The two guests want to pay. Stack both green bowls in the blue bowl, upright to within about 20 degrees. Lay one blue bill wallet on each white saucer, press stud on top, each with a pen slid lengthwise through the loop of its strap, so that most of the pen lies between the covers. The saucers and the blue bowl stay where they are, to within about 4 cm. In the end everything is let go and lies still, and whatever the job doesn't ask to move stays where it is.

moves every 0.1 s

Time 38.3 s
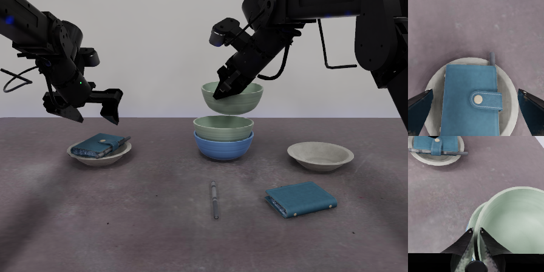C518 R503553464445572543543480588006 L441570474525577558594496466087

R491500502
R492501502500498500495
R492501501
R493501501
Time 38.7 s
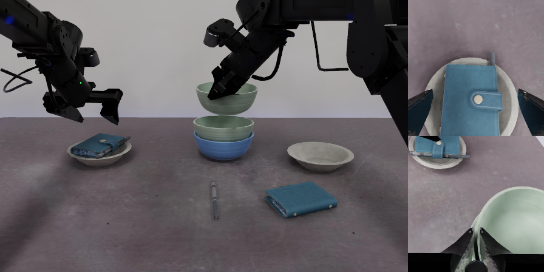C518 R500553465445572542542480589006 L441570474525577558594496466087

R495500501
R497499500
hold
hold
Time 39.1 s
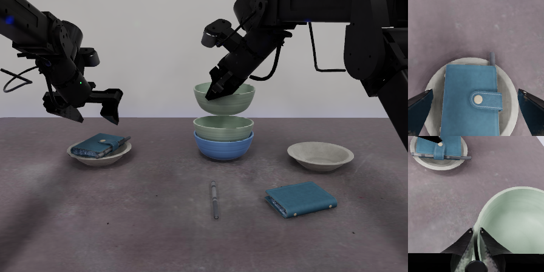C518 R499553465445572542542480589006 L441570474525577558594496466087

R499503501 L505501496499499500460
R499507501 L510502491499499500460
R499512502 L519504481499498500460
R499514503 L525505476499496499475
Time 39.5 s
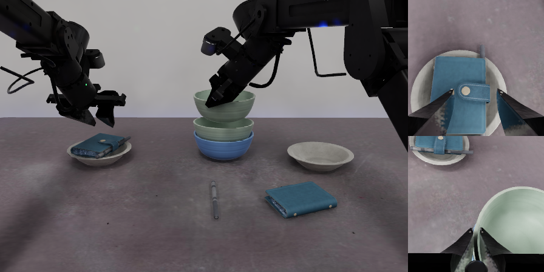C518 R499558465445573541541482589006 L445570469524579557594496467039

R499509504 L522503481499496499487
R499506504 L521502481500496499500
R499507504 L522504477499495500500
R500511503 L524505475499494500500
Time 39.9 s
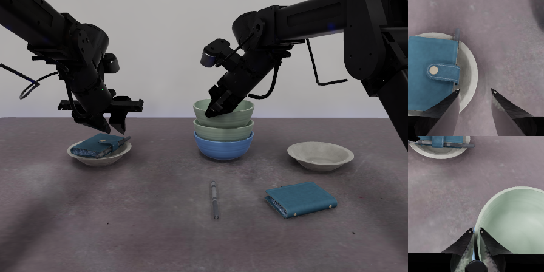C518 R499563465445573541541481589006 L454571460521579557596495472031

R500507503 L528504475499495499500
R500505502 L526504475499494499500
R500504501 L524504475499494499500
R500502501 L525504475500494499500
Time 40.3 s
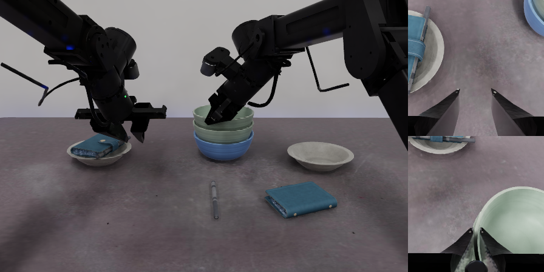C518 R499567465445572541541481589006 L465572449519580557597493477031

R500499501 L525505474499494500500
R501500501 L524505475499494500500
L524505474499494500500
L523505473499494500500
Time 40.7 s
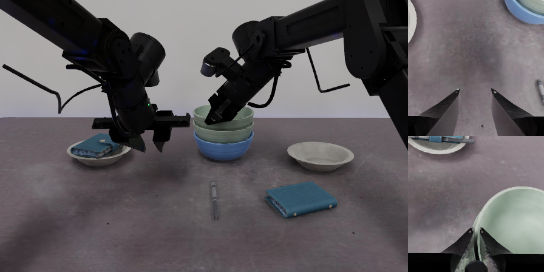C518 R499567466445572542542480589006 L475574439516581557598493482031

L524505473499494500500
R500499500500500500519 L523505473498493500500
R500499500500500500519 L522506473498493500500
R500499500500500500514 L521506473498494500500
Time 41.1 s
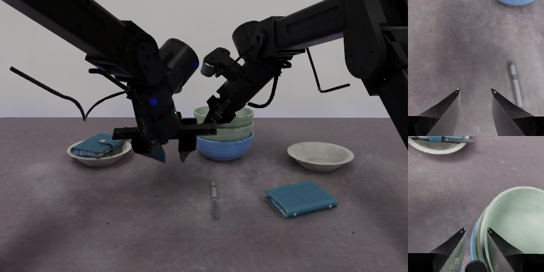C518 R499567466445572542542480589022 L485575429514582556599492488031

L522506473498494501500
L522506472498493501500
L522507473499493501500
R500496500 L522506474499493501500
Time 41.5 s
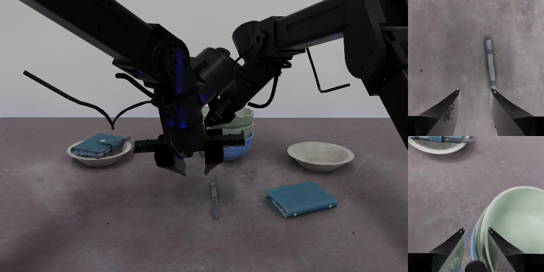C518 R499567466445572542542480589023 L495576418510583555599491494031

R500492500 L522505474499493501500
R500492500 L516504479499494501500
R504488496499498500500 L510504485499495501500
R507484493499496499500 L506504489500496501500
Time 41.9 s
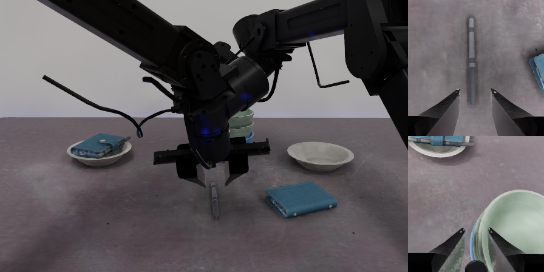C518 R500563465445572541540480589023 L502577410508584554600491499031

R515489483499491499540 L502503494500497502500
R522498475498487499540 L499502497
R515503481498490499540 L496501501
R515509481498490499532 L496502501
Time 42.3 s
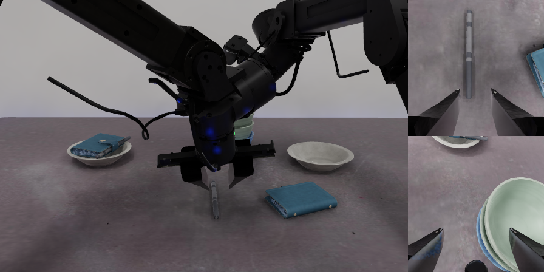C518 R507561459442574534530482593075 L503578408508584554600491500031

R517512475498487499520 L497501501
R520512473498485499508 L496501501
R523512474498485499500 L496501502
R524513472498485499500 L496502501
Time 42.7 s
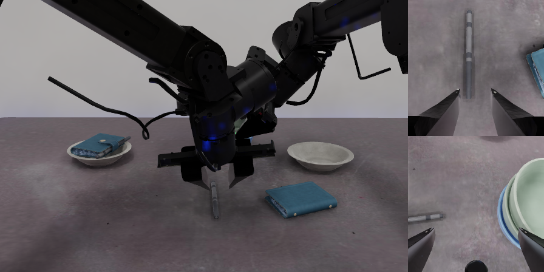C518 R515566450439576522515483598088 L503578409508584554600491501031

R522513471498485499500 L496502501
R521512471498485499500 L496502501
R522512470498485500500 L496502501
R521512470497485500500 L496501501
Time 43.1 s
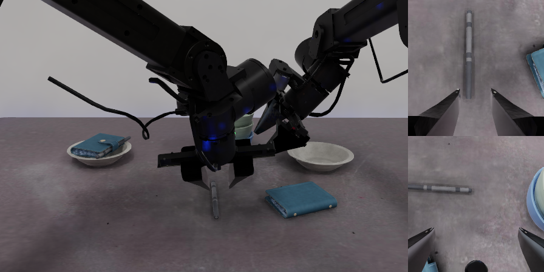C518 R524570440437577510498485599088 L503578409508584554600491501031

R521512470497485500500 L496501501
R523513469497485499500 L496502501
R521512470497485500500 L496502501
R512506480498490500500 L496502501
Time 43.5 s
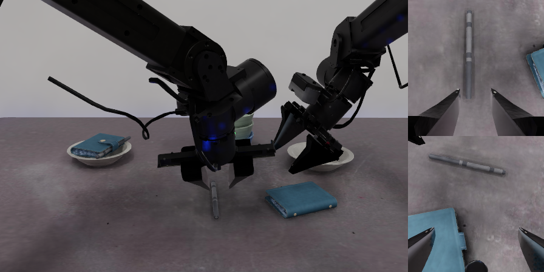C518 R533575431438579498481488597088 L503578409508584554600491501031

R509505482498492501500 L496502501
R509506482498492501500 L496502501
R511506481497492501500 L497502501
R510504484497494500500 L498501500
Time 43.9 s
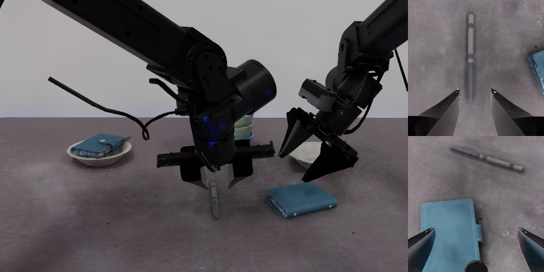C518 R537577427439579492473488595088 L503578409506584554600492501031

R507504486497495500500
R505504487497495500500
R505504488498496500500
R506504488497497500500
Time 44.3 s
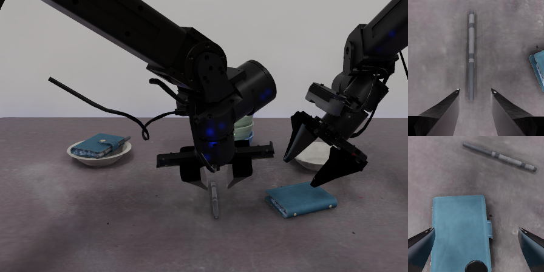C518 R539578424439579489468488594088 L502578409506584554600492501031

R506504489497497499500
R506503489497497499500
R504503490497497500500
R502502492497498500500
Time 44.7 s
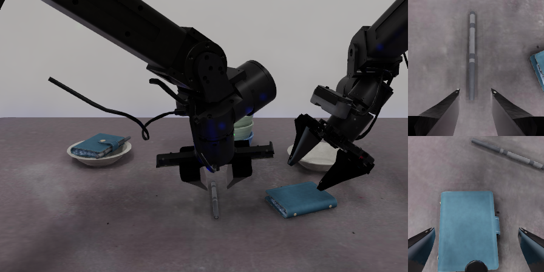C518 R540579422440579487465488593088 L502578409506584554600492501031

R500501494
R500501494
R500501494
R500501495
R500501494
R500501494
R500501495
R500501495
R500501495
R500501495
R500501494
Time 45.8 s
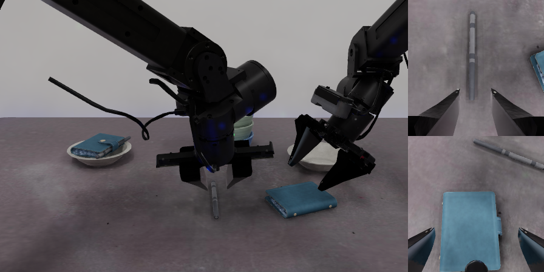C518 R541579422440579486464489593088 L502578409506584554600492501031

R500501496
R500501497
R500501497
R500501498
R500501498
R500501497
R500501498
R500501498
R500501498
R500501498
R500501498
R499503499 L500504501500500501493
R498506500 L500507501499500501493
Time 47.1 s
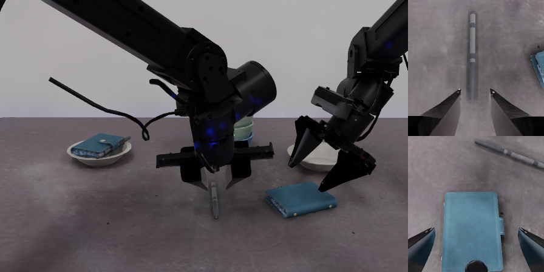C518 R540579421440579485464491593088 L502579409505584554600493501026

R496513500497498500500 L500515503498500503500
R494517500496497500500 L501520504497499504500
R494518499495498500500 L501522503497500504500
R495516498496498500500 L501521501497500504500
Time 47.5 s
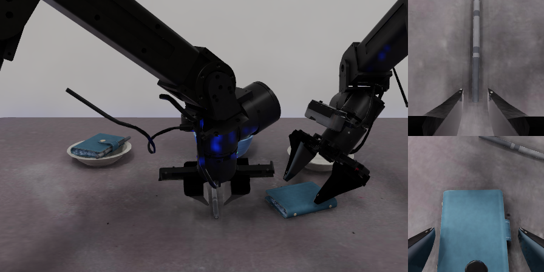C518 R539586421441578479462496592088 L502586409500586551600499502024

R496513499496499500500 L501516501498500503500
R497511499497499500500 L501513501498500502500
R498507499 L501507501
R498505500 L502505502
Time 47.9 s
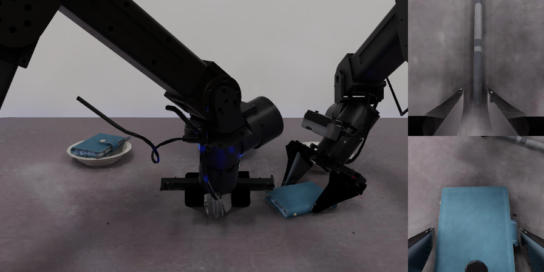C518 R538589420441577476461499592088 L502591409497587549600502502024

R498503500 L502502501
R499502500 L502502501
L501502501
L501502501
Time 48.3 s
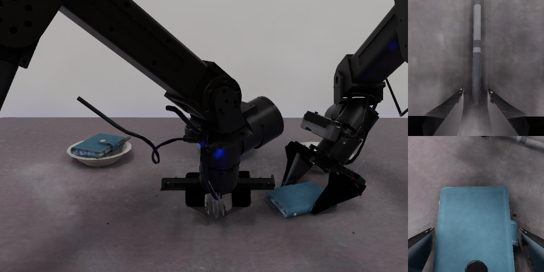C518 R538590420441577476461499592088 L502591410497587550600502502024

R499501500499500500479 L501502501499500500476
R499501500499500500479 L501502500499500500476
R499500500500500500488 L500502500499500501488
R500500500500500500490 L500502499499500501493
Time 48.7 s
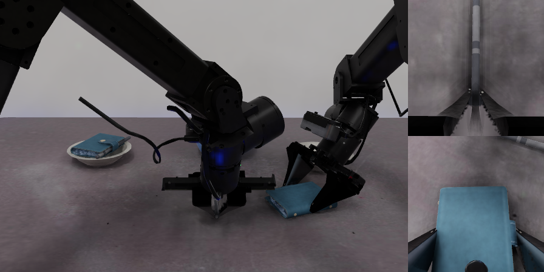C518 R538590420441577475461500592078 L502591410497587550600502502007

R500501500500500500490 L500502499499500500493
R500500500500500500490 L500502499499500500493
L500497499
L500491499
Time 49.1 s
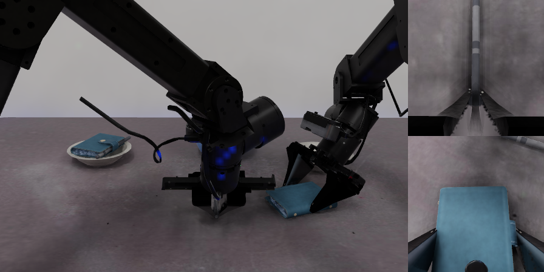C518 R538590420441577475461500592078 L502590410496587549600503502007

R500496500 L499481498499502499493
R500493500 L499473499499504498493
R498482498 L496474497497509495493
R497472497 L493480495495513494493
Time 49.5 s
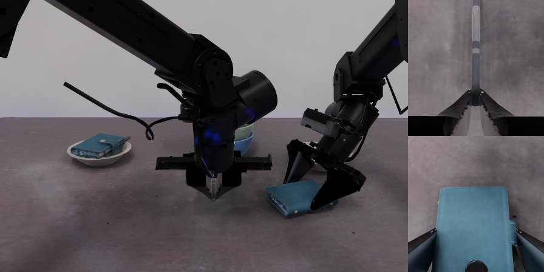C518 R538587420441577475461500592078 L500581409502588548600499496007

R491465490499501500490 L492486494494516492493
R487465484498503500490 L493489495494517491493
R488475485498503500490 L497493496496514493493
R487477484497504501490 L498493496496513493493
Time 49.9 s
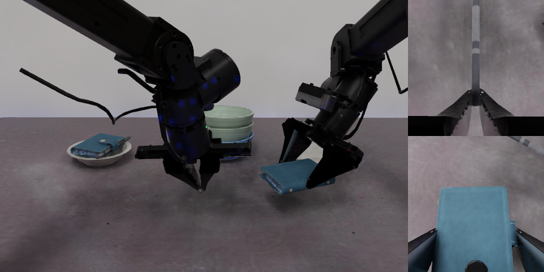C518 R534576416442578476462501593078 L496578407517590540598491480007

R484476480497505501490 L497493495496514492493
R481474479497505502490 L496492496496514492493
R479473479498505502490 L496490495496516491493
R480473478497506502490 L495489493495518490493
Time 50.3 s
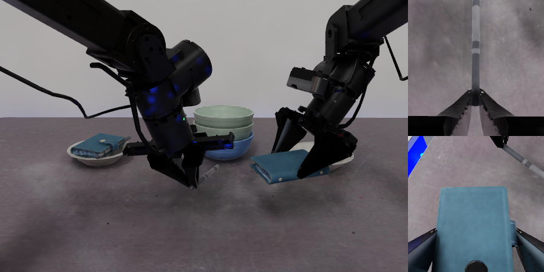C518 R528568408441577476467504594078 L493575406530590530592480466007

R485480485498504502490 L497491495497514492493
R489485491499503503490 L496491494497515492493
R492489492499503502490 L494490491495518491493
R493490495 L491487491494520489493
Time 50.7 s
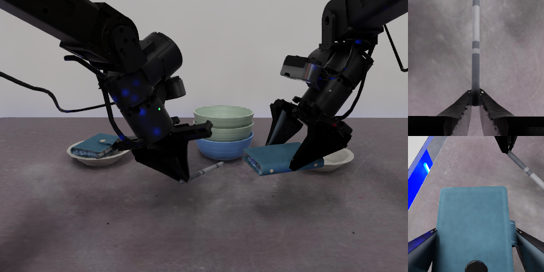C518 R525564404440577476469505595078 L489572404543588519583470453007

R495493499 L491487491494521489493
R497496501 L492486490494522488493
R497496501 L492485490494522488493
R497496501 L491485489494522488493
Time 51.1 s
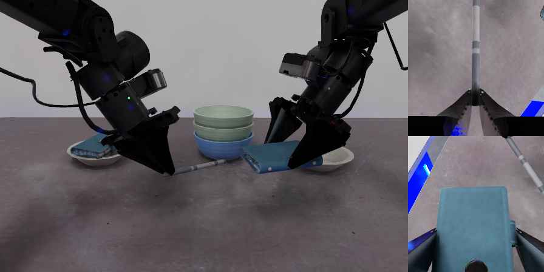C518 R524563403440577477470505595078 L483569402555584500566457439007

R497497500 L491485488494522487493
R497496500 L492485489494521487493
R497496501 L493486490495519488493
R497496501 L496488491496515490493
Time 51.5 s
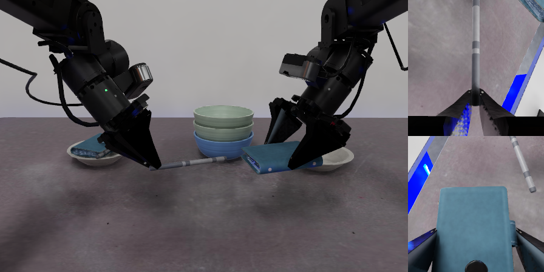C518 R524563403440577477470506595078 L479565400561577481546445430007

R497496501 L497489491497512491493
R497496501 L498489493497510491493
R497496501 L498489494497510491493
R497496501 L499489495497509492493
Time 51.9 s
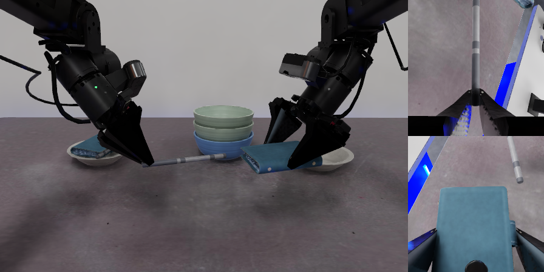C518 R524563403440576477470505595078 L477563398563572471534441427007

R498496501 L499490495497508492493
R499497500 L500490495497507492493
R499498500 L501492496498504493493
L503493497499502495493
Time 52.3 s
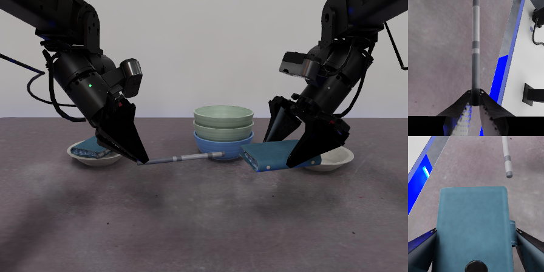C518 R524563403439576477470505595078 L475562397563569465527438426007

L504494498499501496493
L505494499499500496493
L505494499499500496493
L505494499499500496493
L504494499499500496493
L504495499499500496493
L505495499499500496493
L505495499499500496493
L505495499499500496493
L505494499499500496493
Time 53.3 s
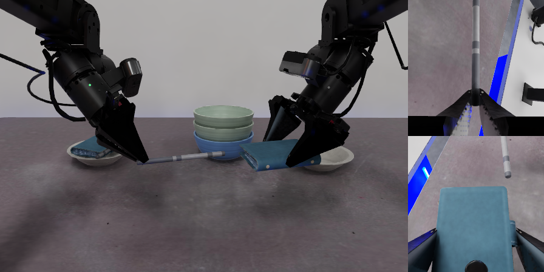C518 R524562403439576477470505595078 L475562397563569464526438426007

L505494499499500496493
L503496499500500497493
L503496499
L503496499
L503496499
L503497499
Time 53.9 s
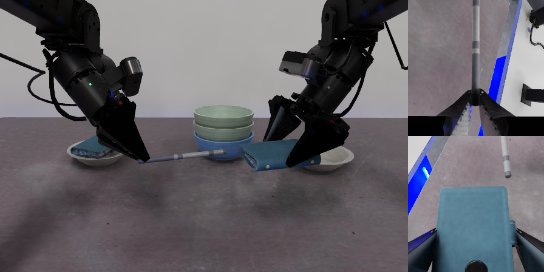C518 R524562403439576477470505595078 L476561397564568464526438426007

L503497499
L502497499
L502497499
L502498499
L502498499
L502498500
L502498500
L502498500
L502498500
L502498500
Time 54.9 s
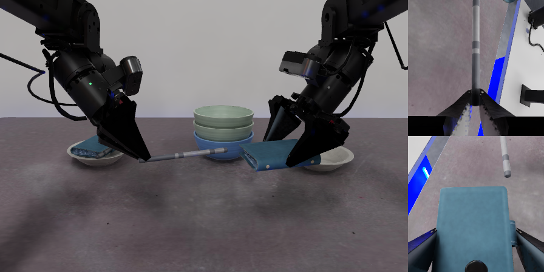C518 R524562403439576477470505595078 L476561397565567464525437426007

L501498500
hold
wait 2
L502500501
L504500501
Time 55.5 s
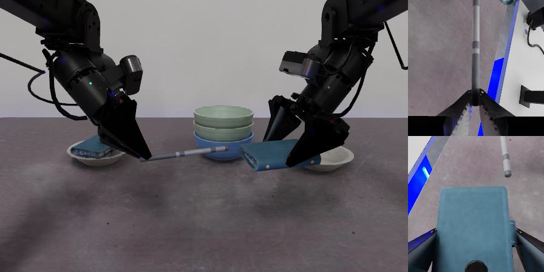C518 R524562403439576477470505595078 L476561397565567464524437426007

L509500503499501501493
L512500505
L513500505
L513500504498500502493
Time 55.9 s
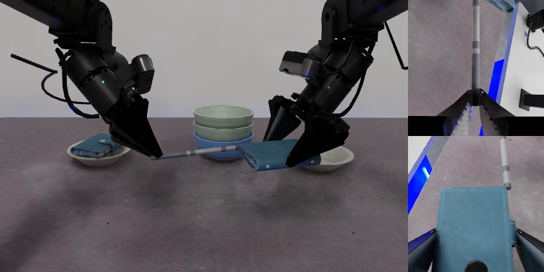C518 R524562403439576477470505595078 L481560399564567463523437426007

L513500503
L512500501
L512500501498500501493
L513500502499501501493
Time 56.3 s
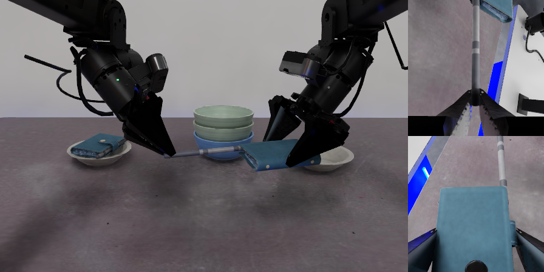C518 R524562403439576477470505595078 L486560399563567461523436427007

L514500502
L515499504499500502493
L518500506498499501493
L520502506497499500493
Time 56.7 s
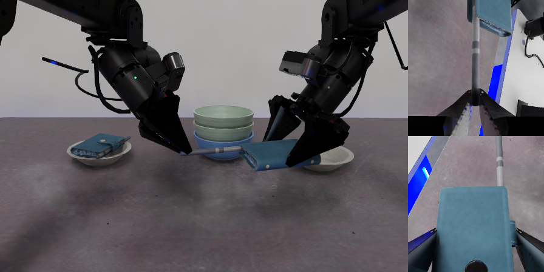C518 R524562403439576477470505595078 L492560400562567460523435427007

L523502506497499499493
L525502507496499499493
L517501505
L514501504
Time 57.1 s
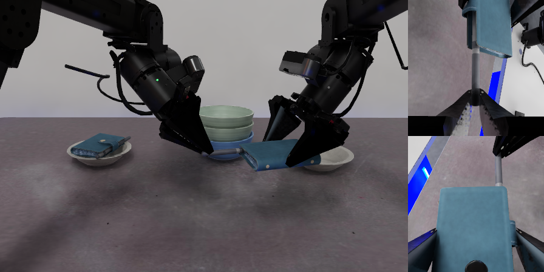C518 R524562403439576477470505595078 L499561402563565458522433429007

L514501505499498500493
L515501504
L511501503
L509501503499499499493
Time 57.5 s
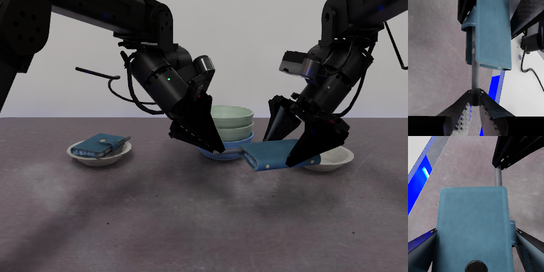C518 R524562403439576477470505595078 L504560403564565458523432431007

L508501504
L509502504
L509501503
L508501502
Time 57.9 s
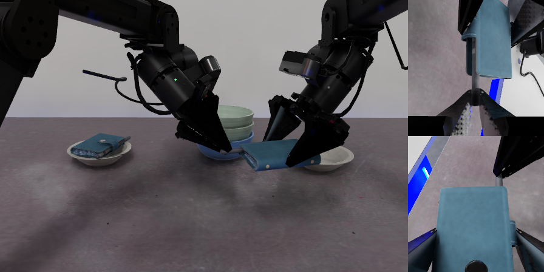C518 R524562403439576477470505595078 L507561404564564458523431431007

L507501502499500500493
L507501502
L504502501
L502502500
